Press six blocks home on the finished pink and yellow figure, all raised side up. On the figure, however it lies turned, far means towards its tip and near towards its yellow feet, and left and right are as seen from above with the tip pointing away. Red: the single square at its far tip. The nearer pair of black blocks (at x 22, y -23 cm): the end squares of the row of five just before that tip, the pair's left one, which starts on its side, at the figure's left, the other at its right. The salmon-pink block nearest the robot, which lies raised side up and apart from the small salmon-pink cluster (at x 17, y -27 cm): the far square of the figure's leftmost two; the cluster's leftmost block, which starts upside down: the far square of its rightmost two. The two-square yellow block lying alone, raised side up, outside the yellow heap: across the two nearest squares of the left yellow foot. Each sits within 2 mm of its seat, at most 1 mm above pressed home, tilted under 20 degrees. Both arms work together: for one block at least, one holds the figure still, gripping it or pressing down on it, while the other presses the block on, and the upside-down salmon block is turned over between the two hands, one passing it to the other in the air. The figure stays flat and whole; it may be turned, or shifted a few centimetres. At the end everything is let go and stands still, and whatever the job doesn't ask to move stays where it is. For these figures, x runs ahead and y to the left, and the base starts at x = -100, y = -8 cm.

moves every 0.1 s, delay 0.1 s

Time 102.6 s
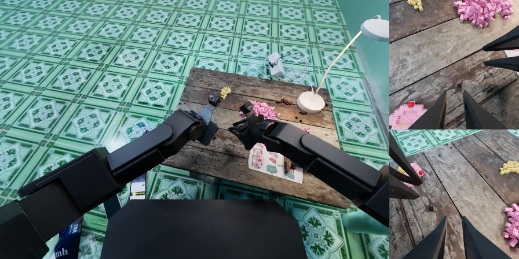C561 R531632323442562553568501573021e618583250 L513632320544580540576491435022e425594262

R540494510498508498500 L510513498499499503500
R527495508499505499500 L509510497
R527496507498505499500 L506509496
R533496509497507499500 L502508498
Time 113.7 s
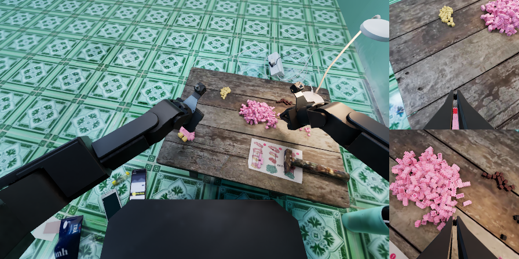C561 R576635338474581553590500543006e628573249 L499630333540576551575504435005e417588264

R472498478501492502500 L492510502
R470501478501491502500 L496508501498500500500
R467503477502489502500 L495508500
R463504475502488503500 L495508500
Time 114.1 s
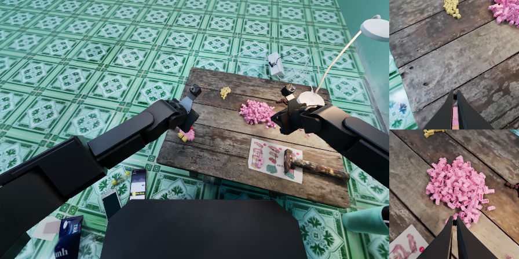C561 R565631332467578553585500553006e627573248 L497633334540577550575504434005e415587264

R464505474501488503500 L495509499497499500500
R461504474501488504500 L495510497497500500500
R461503475502488504500 L494511496497500500500
R461504475502488504500 L494511496496499501500
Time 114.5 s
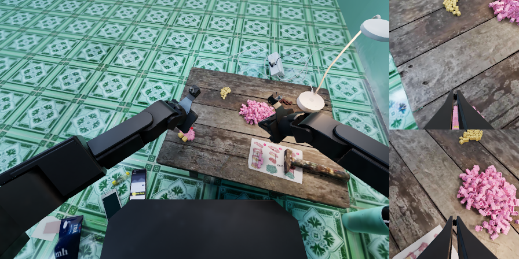C561 R552631326456574551575500566006e626575248 L496633334540577549574504433005e414587264

R463505476501488504500 L495511495496500501500
R466504477501489504500 L497511495497500500500
R479504483500494502500 L496510497
R482503485500495502500 L496510496497499500500
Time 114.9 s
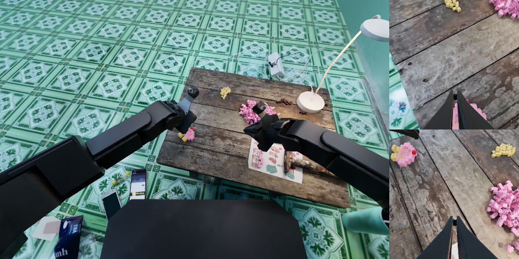C561 R540631319446570546565500576006e624578249 L495634333540578548574503433005e414587264

R482504485500494502500 L496510495497499500500
R481504484499494502500 L496510495497500501500
R484503487500495502500 L497510495497500501500
R487502489500496502500 L497509496497499500500
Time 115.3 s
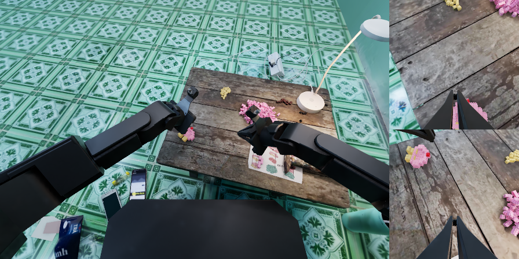C561 R535631316443569544560500580006e622579249 L495635333540578547574503433005e414587264

R489502490500497501500 L497510496497499500500
R489502491500497501500 L496511495497499500500
R489502490500497502500 L497509495
R490502491500497502500 L497508495497500500500
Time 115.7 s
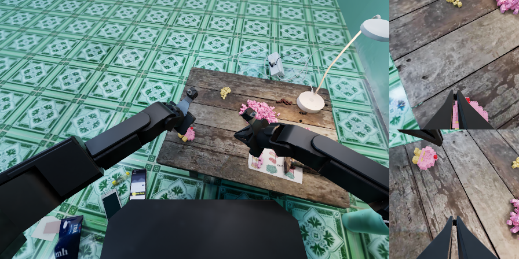C561 R532631315441568543558499582006e622580249 L494636332540579546574502433005e413587263

R494502492 L498507496
R495502493 L497508497
R496502494 L497507497
R496502494 L498506497
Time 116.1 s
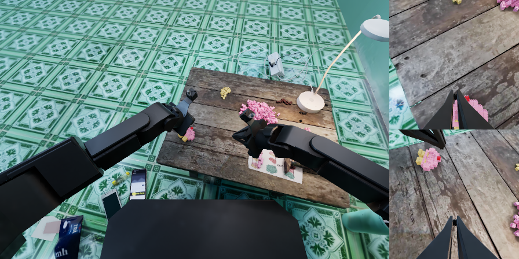C561 R531631314440568542556499583006e621580249 L494637332540579545574501433005e413587263

R496502494 L498506497
R497502494 L499506497
R498503495 L499506497
R499503497 L499505497
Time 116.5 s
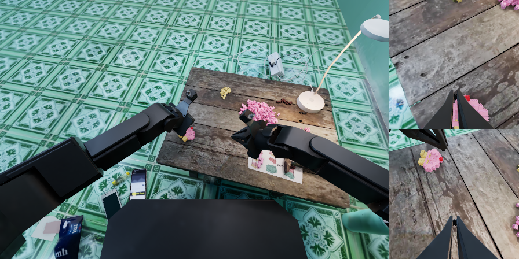C561 R530631313439567541556500583006e621580249 L493637332540580545574501433005e413587263

L500503498
hold
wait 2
L499502499499501501500
L499504497
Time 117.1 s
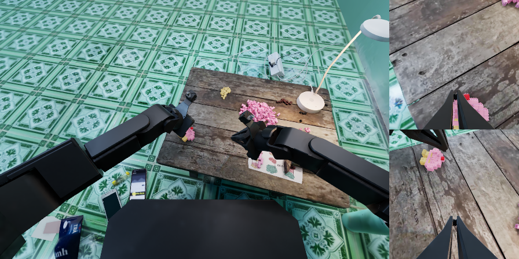C561 R530631313439567541556500583006e621581249 L493638331540580544574500433005e413587263

L498504498
L498504497499501501500
L498505496
L498505497499501501500
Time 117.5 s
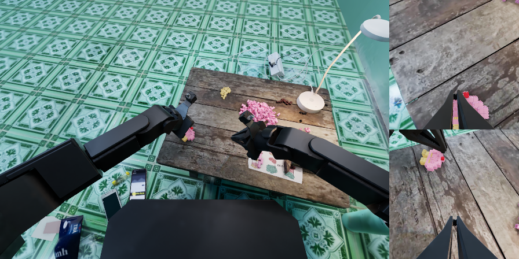C561 R530631313439567541556500583006e621581249 L493639330540581543573500432005e413587262

L498505497
L499504497
L499503497499500501500
L500503497
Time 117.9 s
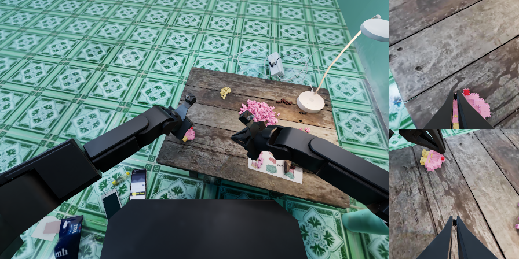C561 R530631312439567541556500583006e621581249 L492640329540581542573500432005e412587262

L500503497
L500504497
L500504497
L500504497
L500504497
L500504497
L500504497
L500504497
L500503497
L500503497
L500503497
L500503497
L500503498
L500503497
L500503497
L500503497
L500503496
L500503495
L500503495498501500500
L500503494
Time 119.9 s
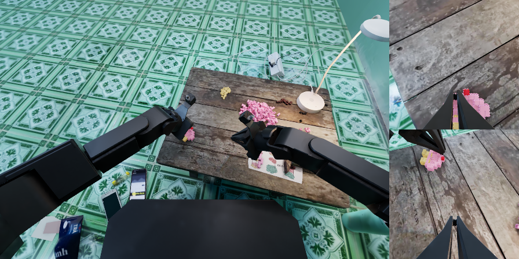C561 R530631312439567541556500583006e621581249 L492640329540581542573500432005e412587262

L500503495
L500503496
L499504496
L499505495
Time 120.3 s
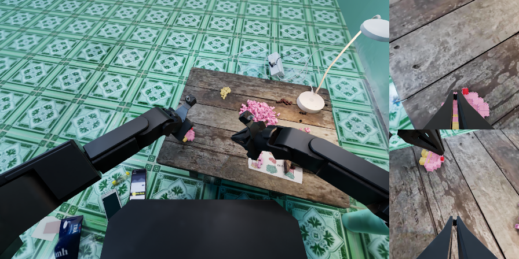C561 R530631312439567541556500583006e621581249 L492641328540582542573500431005e412587262

L498506494498500501500
L498506494
L499506495
L499506495
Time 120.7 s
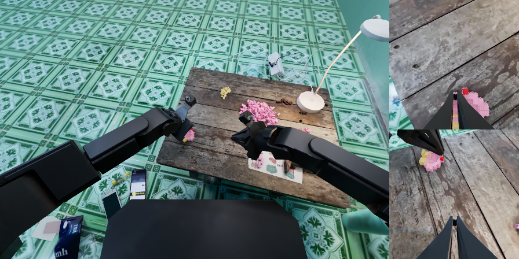C561 R530631312439567541556500583006e621581249 L492641328540582542573499431005e412587262

L499506495
L499506495
L499505495
L499505495
L499505495
L499505496
L499505496
L499505496
L499505496
L499505496
L502496502501500499500
L505487509503501498500
L505487509503501498511
L504488509502500498511
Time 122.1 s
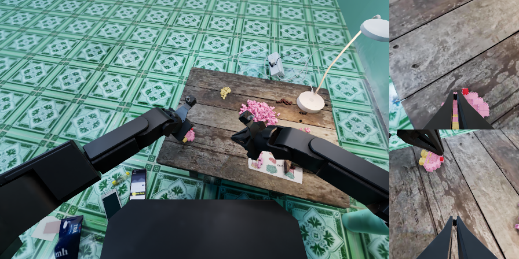C561 R530631312439567541556500583006e621581249 L493641328540582541572499431007e412587262

L503488510503499498507
L503487511503499498500
L503487511503500498500
L504487511503500498500
L502485509503499498500
L502485506
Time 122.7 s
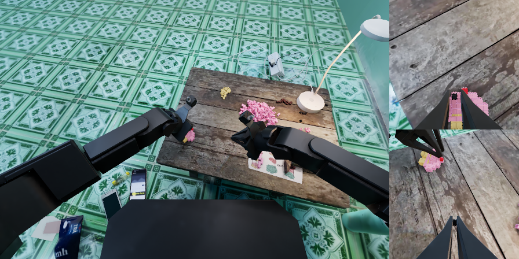C561 R530631312439567541556500583006e621581249 L493641328540582541572499431015e412587262

L501486503
L500485503
L498488504
L498491505
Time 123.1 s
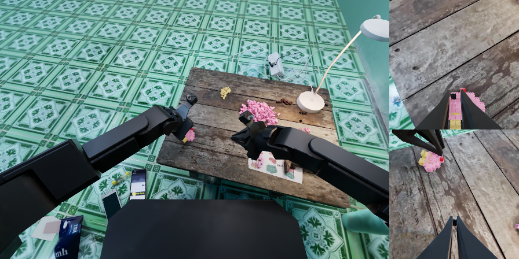C561 R530631312439567541556500583006e621581249 L493638328540582541572500431015e412587262

L499493505
L499493505
L499495504
L499497502
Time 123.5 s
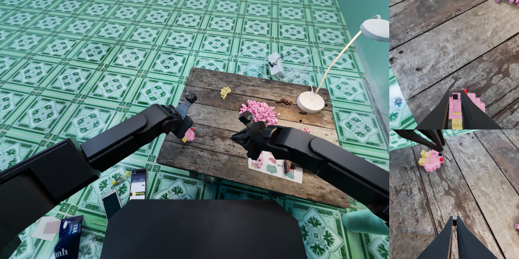C561 R530631312439567541556500583006e621581249 L493637329541581542572500431015e412586262

hold
hold
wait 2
R496499502500501499500 L495498497
R492498504 L490496495
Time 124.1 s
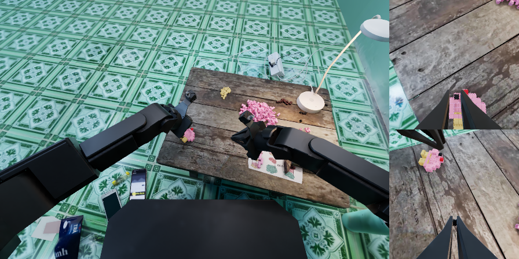C561 R530632313439568541556500583006e620581249 L493636329541581542572500431015e410586262

R482495507500502500500 L478495489501501499500
R478493511500503499500 L470496484501503498500
R481492509 L476501484
R481489512502501500500 L476502486501502499500
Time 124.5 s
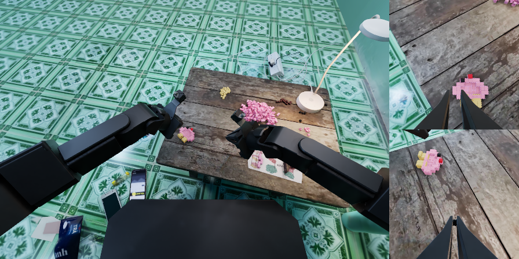C561 R524632313442570541559502581006e616585251 L483633326543580543571500429015e403582257

R482491515501503498500 L478499483503504496500
R474489516501503500500 L466501479502503497500
R475492515501502500500 L461503480502503497500
R479494515501502499500 L466502480503504497500
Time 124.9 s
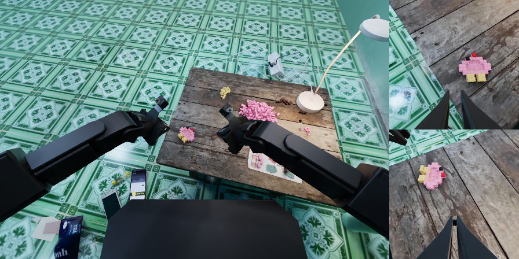C561 R517630316444571543563502578006e609589254 L473631320549575544567500426015e393576250

R483497516501503497500 L467504480502504497500
R489497512 L480504486500503498500
R485497513501502499500 L477505487500502499500
R482499517500504498500 L474503485502504496500
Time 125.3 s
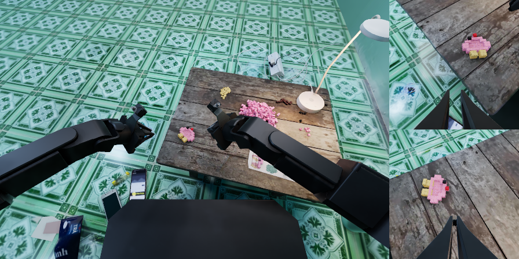C561 R510630319447572544565501576006e602592257 L463630314556570544562500422015e384568242

R481497515 L472508485
R480496515501503498500 L476508491500500501500
R480499518500505496500 L486506493501501498500
R472498518499504498500 L489509493
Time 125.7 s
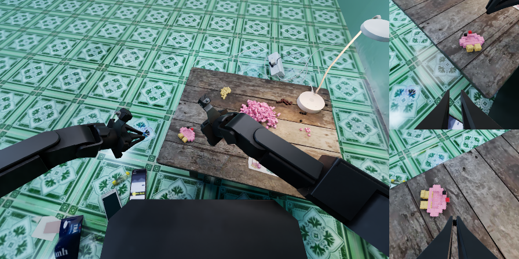C561 R503631323452574546570501572006e594595261 L457629310561565544558500419015e379563239

R472497517500503498500 L489510496499499503500
R483502515500502497500 L495508498
R489506511499502497500 L497507497
R496507508499502497500 L497507497
